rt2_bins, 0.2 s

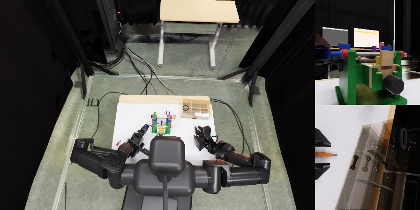R 396 -274 27, 81 29 -50, 35 -94 2, 24. L 363 122 116, 85 -52 0, 0 0 -100, 18. Camera -88 36 1337, 46 1 -89, 3 -100 1

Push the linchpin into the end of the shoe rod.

0 132 129 126 128 128 128 193 128 128 128 128 128 128 255
